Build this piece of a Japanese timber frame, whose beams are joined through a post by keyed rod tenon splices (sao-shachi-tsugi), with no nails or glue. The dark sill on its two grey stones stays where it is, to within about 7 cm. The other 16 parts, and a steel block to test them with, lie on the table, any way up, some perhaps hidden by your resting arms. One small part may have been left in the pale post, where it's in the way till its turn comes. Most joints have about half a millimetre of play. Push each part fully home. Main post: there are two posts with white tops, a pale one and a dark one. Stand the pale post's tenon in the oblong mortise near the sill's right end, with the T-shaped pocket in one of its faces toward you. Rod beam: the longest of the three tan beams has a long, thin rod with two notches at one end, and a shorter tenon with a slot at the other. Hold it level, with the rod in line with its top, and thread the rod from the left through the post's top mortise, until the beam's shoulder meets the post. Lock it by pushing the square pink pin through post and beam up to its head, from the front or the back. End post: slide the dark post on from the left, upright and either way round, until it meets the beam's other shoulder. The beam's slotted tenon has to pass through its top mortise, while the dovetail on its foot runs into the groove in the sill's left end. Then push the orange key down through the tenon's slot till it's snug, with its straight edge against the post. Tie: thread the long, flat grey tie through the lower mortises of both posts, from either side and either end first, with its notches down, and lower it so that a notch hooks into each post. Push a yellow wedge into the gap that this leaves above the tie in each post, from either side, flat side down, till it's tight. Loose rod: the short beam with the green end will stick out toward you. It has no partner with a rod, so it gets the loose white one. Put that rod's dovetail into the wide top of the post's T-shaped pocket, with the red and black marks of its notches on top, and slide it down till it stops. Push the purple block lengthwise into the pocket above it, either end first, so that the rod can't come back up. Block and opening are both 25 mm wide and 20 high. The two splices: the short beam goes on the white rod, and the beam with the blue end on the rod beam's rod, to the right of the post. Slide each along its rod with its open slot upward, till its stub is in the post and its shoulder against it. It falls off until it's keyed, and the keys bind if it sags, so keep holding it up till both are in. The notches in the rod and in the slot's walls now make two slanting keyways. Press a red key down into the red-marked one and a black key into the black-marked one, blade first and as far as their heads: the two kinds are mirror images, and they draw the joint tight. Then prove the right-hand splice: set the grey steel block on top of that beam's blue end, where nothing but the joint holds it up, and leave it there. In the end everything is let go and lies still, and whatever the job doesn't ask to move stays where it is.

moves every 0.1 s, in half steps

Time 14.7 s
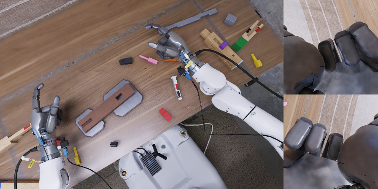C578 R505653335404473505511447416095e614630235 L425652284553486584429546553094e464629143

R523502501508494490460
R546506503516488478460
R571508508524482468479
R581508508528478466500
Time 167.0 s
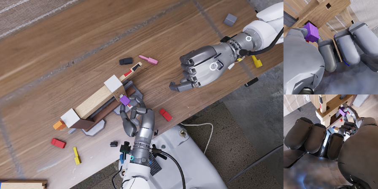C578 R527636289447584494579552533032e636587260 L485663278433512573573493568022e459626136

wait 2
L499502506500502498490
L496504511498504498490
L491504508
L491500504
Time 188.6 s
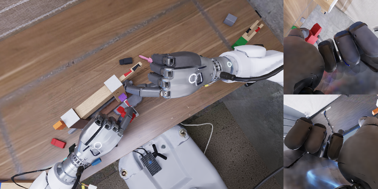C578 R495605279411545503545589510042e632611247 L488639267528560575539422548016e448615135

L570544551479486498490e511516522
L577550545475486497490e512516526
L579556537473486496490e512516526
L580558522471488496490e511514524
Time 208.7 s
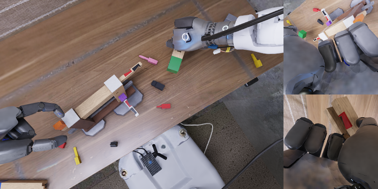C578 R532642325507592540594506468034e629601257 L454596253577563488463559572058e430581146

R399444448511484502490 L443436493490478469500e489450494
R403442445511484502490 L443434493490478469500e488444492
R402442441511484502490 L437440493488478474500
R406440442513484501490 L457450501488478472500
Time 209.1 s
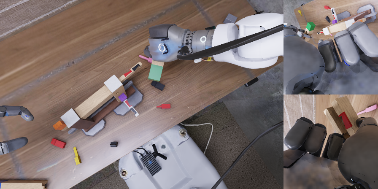C578 R513631315503588547597509478034e618603262 L444584251590544496467572561058e428574146

R405440438513482501490 L475462509488478470500
R407438438513482501490 L515492532489480468500e499486513
R411438435513482501490 L543516550489482468500e499500516
R415438434515482503490 L546536545487484476500
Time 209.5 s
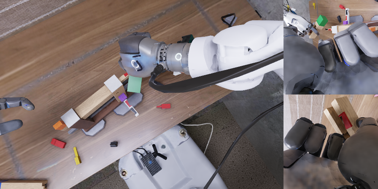C578 R496619303496584555599511490034e605602266 L447583258597523507476582551058e428573148

R416438432517482503490 L545532542490488480500
R418438431519482504490 L537522531495492485500
R420436429519480504490e443468520 L529516522496496489500
R432446439517482505490e455464520 L514506509499498494500e500496500
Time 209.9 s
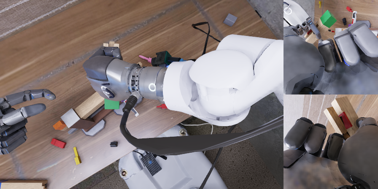C578 R480606291487576564599515503034e593599269 L454587264598514512482587546058e429577152

R441454451517486505490 L507502503e496488493
R457472462513488501490 L494504499
R469482470508490500490
R485492489e495484507
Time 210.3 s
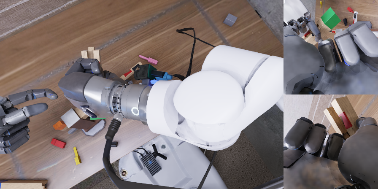C578 R472601284480571568598516512034e587596271 L454587264598514512482587546058e429575151

R495498495e504486507
hold
hold
hold
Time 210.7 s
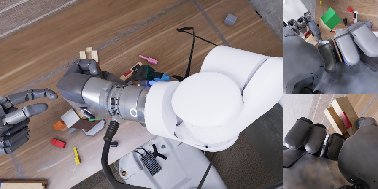C578 R472600284481570568598515512034e587594271 L454587264598514512482587546058e429576151

hold
L506528501
L513558501
L516574499
L518576496
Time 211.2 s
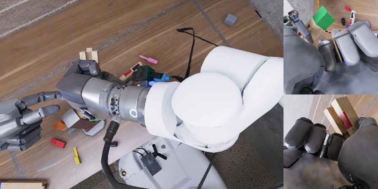C578 R472600284480570568598515512034e587594271 L456597264598515512481586547058e430580149

L520574498
L520572498497500496500
L535550499
L543528501
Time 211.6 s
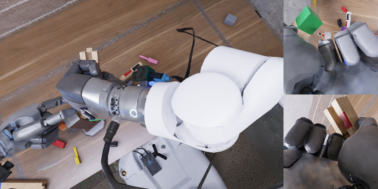C578 R472600284480570568598515512034e587594271 L461608264598514513482587546058e431586147

L543514501
L529510502
L523506501
L521504502
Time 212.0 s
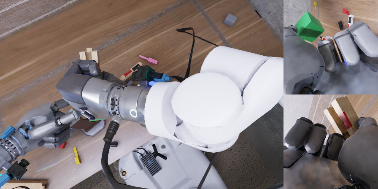C578 R472600284480570568598515512034e587594271 L466610265598513512482587546058e432588147

L521502502
L519502502
L516502501
L516502501
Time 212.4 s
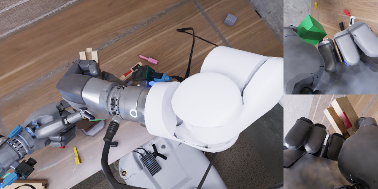C578 R472600284480570568598515512034e587594271 L469610265598513512482587546058e433590148

L516504501
L513502501e498494500
L506502501e496492499
L498502498498500502460
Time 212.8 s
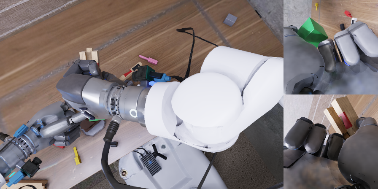C578 R472600284480570568598515512034e587594271 L471610265598513512483587546048e432589147

L498500498500500502460
L500500500500500500464
L500500500500500500464
L500500500500500500464
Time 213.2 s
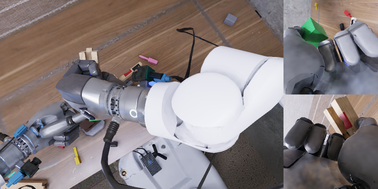C578 R472600284480570568598516512034e587594271 L471610265598513512482587546039e432589147

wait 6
R500500500500502500527
R500500500500502500527
R500500502500500500523
R498500498500498500505
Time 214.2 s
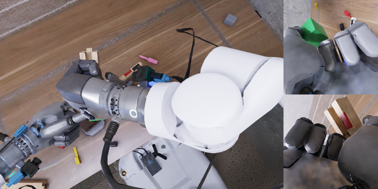C578 R472600284480570568598516512055e587594271 L471610265598513512482587546039e432589147

hold
hold
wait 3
R507482482
R511462463
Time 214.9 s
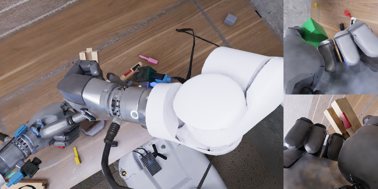C578 R473599282481571568598515511056e588593272 L471610265598513512482587546039e432589146

R525446462493500506500 L488500462493492495490
R542444475486502511500e549462520 L476500423486484491490
R566446513477506517500e599462516 L477524399480474490490
R582452538473506518500 L483546391475468489490
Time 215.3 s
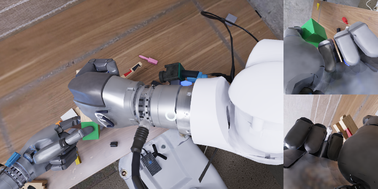C578 R483589278476578558597524509056e599588274 L469610251597507524485592536039e434588132

R585460544468506521500 L519572398475468487490e531484373
R585462544466508521500 L541590412475470487490e542502389
R571474538468508521500 L561604430475474489490
R556486531469508519500 L572604446477476488490
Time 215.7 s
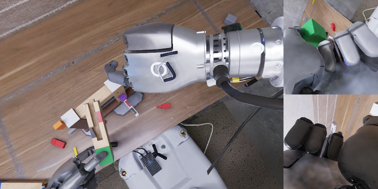C578 R497584284466586539593538499056e620587269 L477626237590505543486597518039e441590113

R536508515469506519500 L582594464483480487490
R522520508469506519500 L584590474485484487490
R513532495467506517500 L588588482487486488490
R509534494465506518500 L593590485487486488490
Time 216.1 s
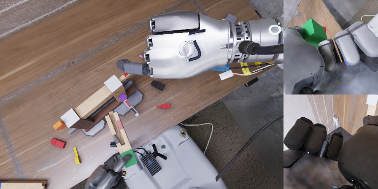C578 R501587284455587520587548486056e631591261 L491643234584504554491599508039e448600107

R507536492465504518500e539524461 L596588490487488488490
R507536494467504517500e535522462 L599586494487490488490
R509536494467506517500 L598582500490490490490
R509538492467506517500 L599580504492490489490
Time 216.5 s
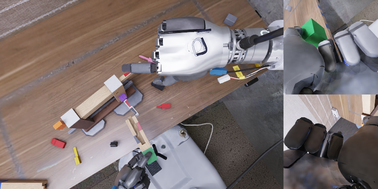C578 R502594282444583501579554472056e637597254 L507661234579504561495600499039e457612107

R507538492467506517500 L582564511494492489490
R506536491465504518500 L563550517494494491490
R506534491465504518500 L537534521497496496490
R507536492467504517500 L528524517497498496490
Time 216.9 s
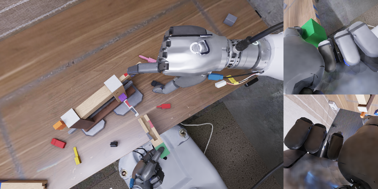C578 R502600280434573484571555457056e639605246 L517670237577503564499600496039e465621110

R508542488461506520500 L516512509
R507548486456506524500 L507504505
R509556484448506527500
R508560482443506528500
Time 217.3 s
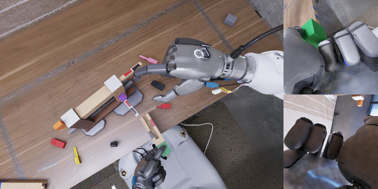C578 R504608277421551466559550437056e639615235 L518671237576503564500600495039e466623111

R508568480441506529500
R508570478441506529500
R508568478441506529500
R507568476443504530500
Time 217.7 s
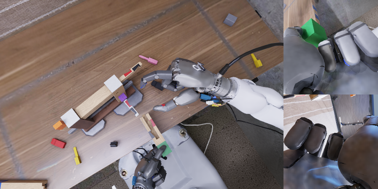C578 R505619273412516455547532418056e636625223 L518671238576503564500600495039e466623111

R507568476443504530500
R505568476443506528500
R505568474443506528500
R504566473441504531500
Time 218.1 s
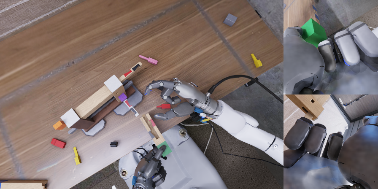C578 R507630270411478461539507408056e629632212 L518671238576503564500600495039e466623111

R503564475445504528500
R501560473450504525500
R499544478465502518500
R498532480476500511500
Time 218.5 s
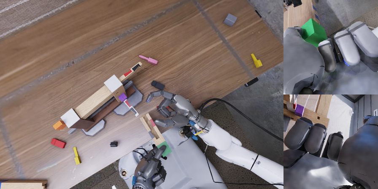C578 R508639266416453474537485408056e623636204 L518671238576503564500600495039e466623111

R500518490485500507500
R500512492489500504500
R501506496495500503500
R499502496
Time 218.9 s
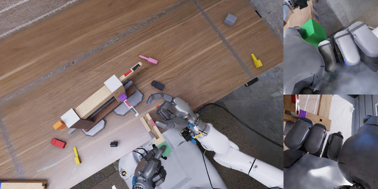C578 R508641265417449477538480409056e622637203 L518671238576503564500600495039e466623111

hold
hold
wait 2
L500500502500494500490
L501500504498488498490
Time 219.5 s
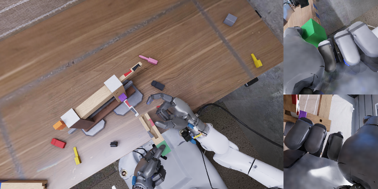C578 R508641265417449477538480410056e621637203 L518671238575504567499600495039e467623111

L505498503497486496490
L505498503497486496490
L505498503498486498490
L505498503498486498490
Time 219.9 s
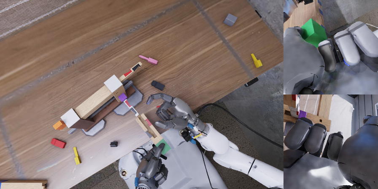C578 R508641265417449477538480410056e621637203 L518671239567505574501600493039e471625109

L506498501497492496490
L506500499
hold
hold
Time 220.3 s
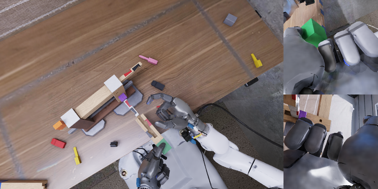C578 R508641265417449477538480410056e621637203 L518671239566504575502600492039e473626109

hold
L498502500
L496502503502500500490
L495500505
L495500505
L493500506
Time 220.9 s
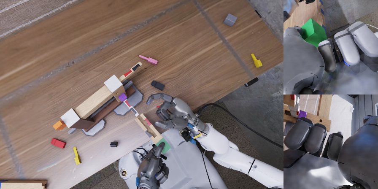C578 R508641265417449477538480410056e621637203 L518672240566504575502600493039e473626109

L493498508
L495498507
L493498508
L492498510
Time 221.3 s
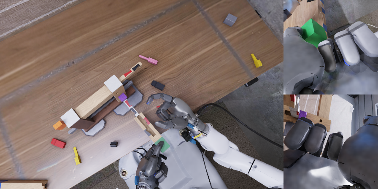C578 R508641265417449477538480410056e621637203 L517672241566504575502600493039e472626110

L490498512
L490498512
L488498513
L488496513e484496513
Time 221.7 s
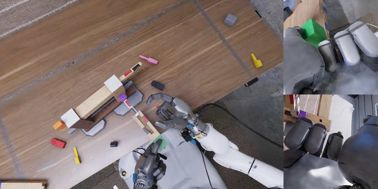C578 R508641265417449477538480410056e621637203 L515672243566504575502600493039e471626112

L488496513e482496512
L488498513
L490498512
L490496512
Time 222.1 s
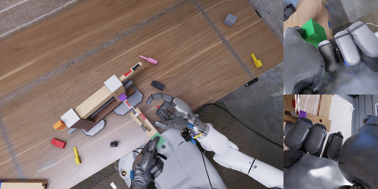C578 R508641265417449477538480410056e621637203 L513671245566504575502600493039e469626114

L490496512
L490498512
L490498512
L490498512
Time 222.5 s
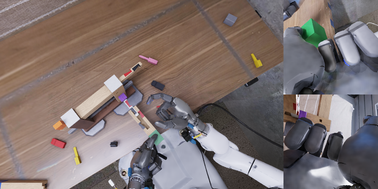C578 R508641265417449477538480410056e621637203 L511671247566504575502600493039e468626116

L490498512e484494513
L490498510e482494512
L488498511
L488496513
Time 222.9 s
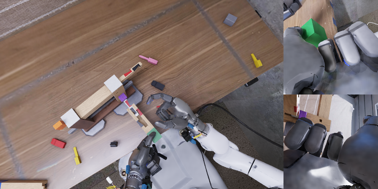C578 R508641265417449477538480410056e621637203 L510671249566504575502600493039e466626118

L490496512
L490498512
L490498512
L490496512
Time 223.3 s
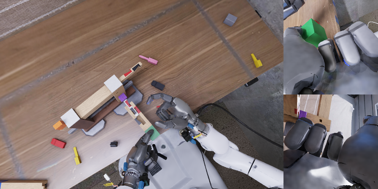C578 R508641265417449477538480410056e621637203 L508671251566504575502600493039e465626120

L490496512e484492513
L490498512e482492514
L490498512
L490498512
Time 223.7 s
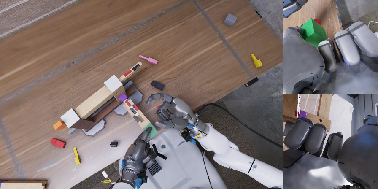C578 R508641265417449477538480410056e621637203 L506671253566504575502600493039e463625122

L488496513
L490496512
L492496510
L495496507
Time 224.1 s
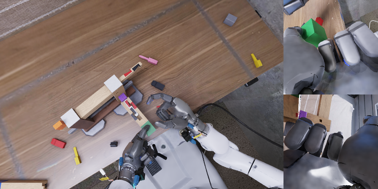C578 R508641265417449477538480410056e621637203 L505670255566504575502600493039e462625124

L499498504e487492505
Le488492502
hold
hold
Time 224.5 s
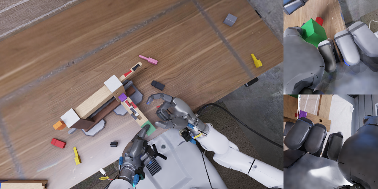C578 R508641265417449477538480410056e621637203 L505670255566504575502600493039e461624124

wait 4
L495498505
L491500508
L491502508
L495502505
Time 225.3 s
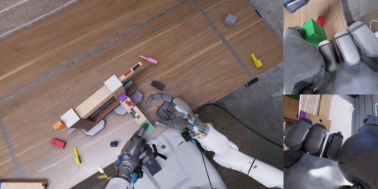C578 R508641265417449477538480410056e621637203 L503670257566504575502600493039e460624125

L497502505
L497500505
L497500507
L495502507
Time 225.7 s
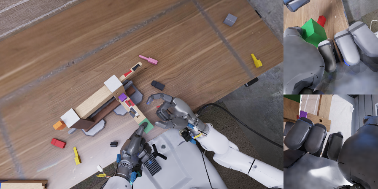C578 R508641265417449477538480410056e621637203 L503670258566504575502600493039e460624126

L495502505e487492507
L497502505e487490505
L495502505
L495502505
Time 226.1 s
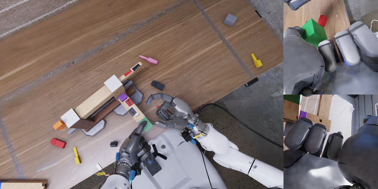C578 R508641265417449477538480410056e621637203 L502670259566504575502600493039e458623127

L493500504
L493500504502498502490
L489500504
L487500505
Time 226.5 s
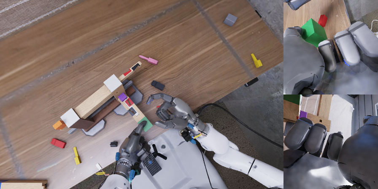C578 R508641265417449477538480410056e621637203 L502670259566503575502600494039e458623127

L487498505
L487498505
L487498505
L487498505
L489498506
L489498506
L500500500500500500490
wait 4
L496500501498500500490
hold
